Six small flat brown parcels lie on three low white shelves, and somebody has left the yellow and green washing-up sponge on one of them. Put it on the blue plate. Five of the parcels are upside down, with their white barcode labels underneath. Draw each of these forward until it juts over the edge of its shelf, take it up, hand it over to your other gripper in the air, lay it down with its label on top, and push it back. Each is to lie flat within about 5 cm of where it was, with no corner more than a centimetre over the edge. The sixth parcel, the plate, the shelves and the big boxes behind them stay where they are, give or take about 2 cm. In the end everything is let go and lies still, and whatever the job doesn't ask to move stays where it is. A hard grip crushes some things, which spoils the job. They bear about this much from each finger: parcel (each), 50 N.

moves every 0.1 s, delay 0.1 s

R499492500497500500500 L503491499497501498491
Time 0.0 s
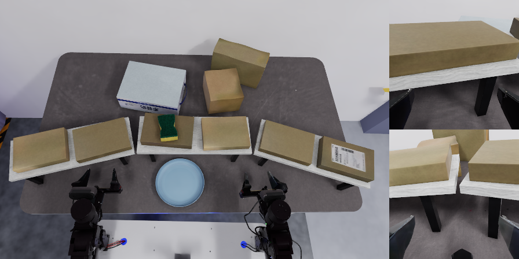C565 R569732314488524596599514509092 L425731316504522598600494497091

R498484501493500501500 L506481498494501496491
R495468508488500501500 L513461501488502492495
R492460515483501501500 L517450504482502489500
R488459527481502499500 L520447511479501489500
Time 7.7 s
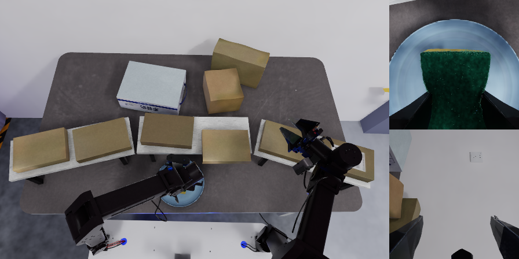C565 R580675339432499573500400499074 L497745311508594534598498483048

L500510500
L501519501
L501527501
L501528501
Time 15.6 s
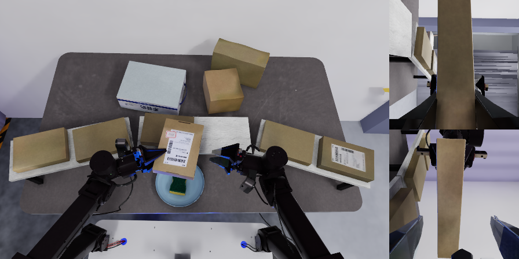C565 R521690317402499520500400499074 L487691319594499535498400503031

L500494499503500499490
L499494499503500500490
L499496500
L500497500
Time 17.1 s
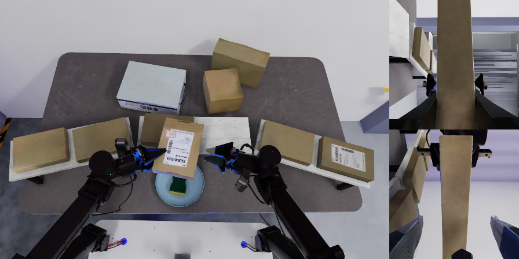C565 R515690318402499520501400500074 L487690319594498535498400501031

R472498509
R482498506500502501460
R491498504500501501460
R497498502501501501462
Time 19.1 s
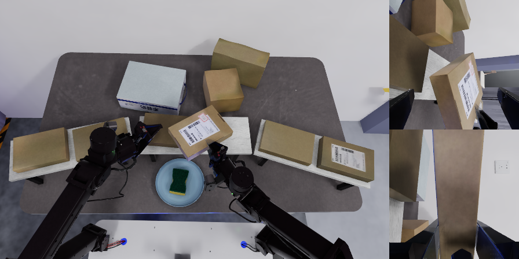C565 R522698332454507589498400507031 L479689337569539561546411505091

R552526497502536501490 L504545541499496551500
R543526496503528501490 L504547533499501552500
R532522496503520502490 L504546529499504553500
R516508498503510504490 L502539520499506547500
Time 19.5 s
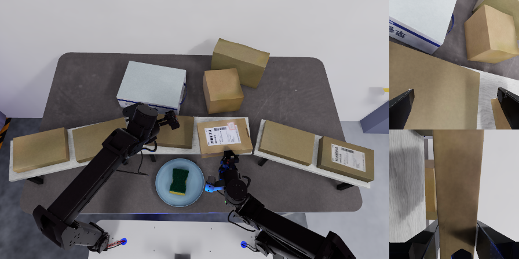C565 R539711331494509599496400509031 L483703354531570564589455506091

R506499499503503504490 L501532513499506540500
R501494500503500504490 L497518506499504525500
R500495500502500503490 L496510502499501513500
R500495500502500502490 L495504500499500505500
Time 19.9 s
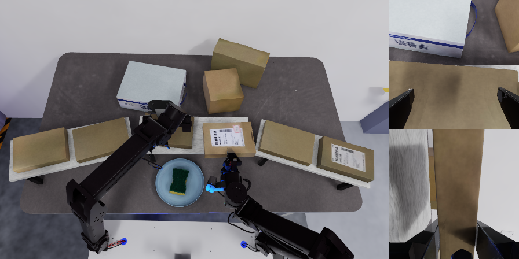C565 R541713330499508600498400508031 L486712359505578563600494499091

R500496500 L496504499499499503500
R500497500 L497506498498499502500
L497506498
L498505499
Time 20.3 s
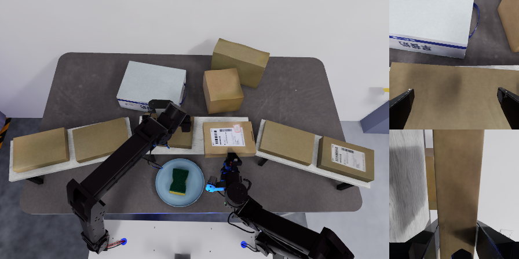C565 R541712330499506600499400506031 L485712359504578563600496499091

L499503500
hold
hold
hold
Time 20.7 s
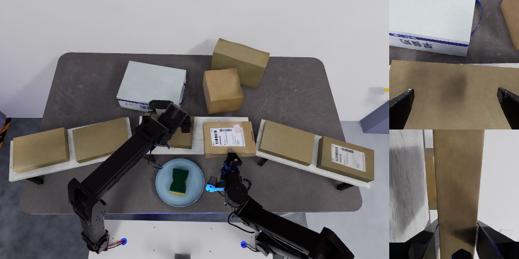C565 R541712330499506600500400506032 L484713359502579562600498499091

hold
R499505500 L501499507
R499511501500501500490 L502498515
R499521501500502500490 L501500529
R498526500501503501490 L501502539
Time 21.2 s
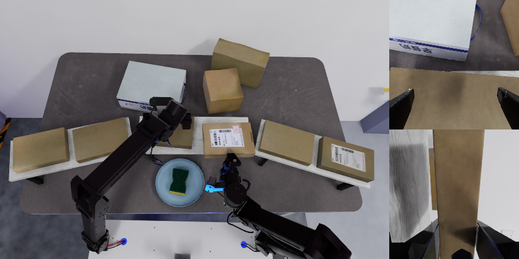C565 R541715331499507600499400507032 L485712363502578562600497501091

R499523499502502501490 L500512542
R501517500502502502490 L499519540499502501500
R501509500502501502490 L499528528
R501506500 L500533518
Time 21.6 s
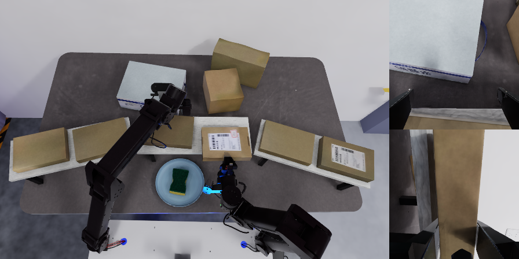C565 R540725330501506600499400506032 L484717379501579562600498501091

R501502500501501501540 L502525507
R501501500500501500540 L503516500
R501501499500501500540 L503506491
R501502499499500499530 L503498484
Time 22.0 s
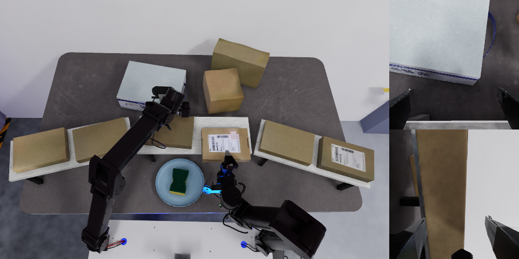C565 R541725331501505600500400505069 L483727381501579561600499501091

R500502492498499499517 L503497476
R500503484496498499506 L503499472
R501503475494499499500 L503499469
R502502470492499499500 L503500467
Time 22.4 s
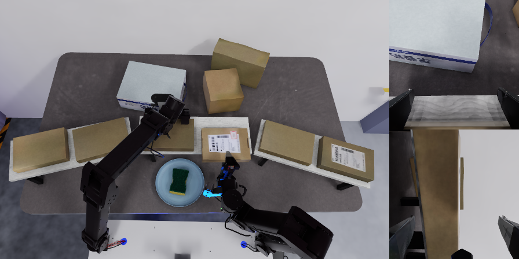C565 R540724326499506600501400506092 L484726372501578562600499500091

R503501478493500498500 L502501467
R504500487494501497500 L502502468
R503490497494501498500 L501502477
R503481504494501499500 L501503485
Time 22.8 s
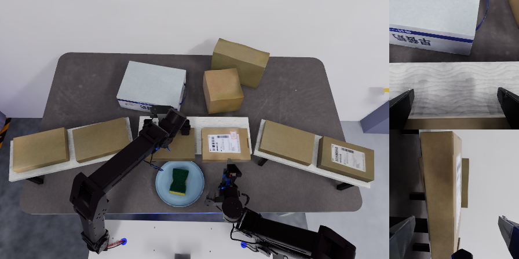C565 R541721319498512599501401512092 L484725360502577563600498500092

R502485515495500498500 L500502492
R501493522495499498500 L500501495
R498498529497498498500 L500490500498502500500
R497500533 L499478504499503500500
